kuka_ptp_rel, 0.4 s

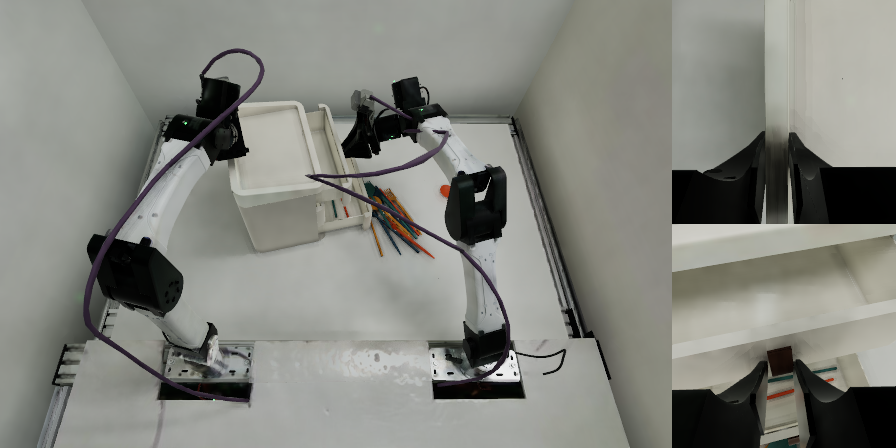R joints 17 134 123 -39 -68 -48, 478 -7 192, -4 95 -30, 100 4 -2, 19. L joints -14 94 96 -50 -20 -20, 415 254 262, 69 18 -70, 25 -97 0, 15. Camera -175 12 950, 50 0 -87, 1 -100 0

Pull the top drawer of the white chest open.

R: PTP_REL {A1 -1.56, A2 -0.11, A3 -0.22, A4 -0.92, A5 -0.70, A6 -1.46}
R: GRIP(0.0)
L: GRIP(0.0)
